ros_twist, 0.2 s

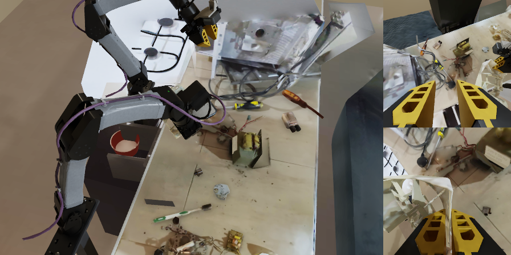R 266 88 146, 7 50 -87, 73 -62 -30, 5. L 273 319 318, 69 -18 -70, -33 -94 -8, 32. Camera 452 -639 1040, -15 62 -77, 97 25 1

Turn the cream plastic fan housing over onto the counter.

right_twist: {linear: {x: -0.005, y: 0.008, z: -0.077}, angular: {x: -0.25, y: 0.49, z: -0.50}}
right_gripper: {position: 0.000}
left_twist: {linear: {x: 0.018, y: 0.087, z: 0.033}, angular: {x: 0.02, y: 0.42, z: 0.53}}
left_gripper: {position: 0.032}
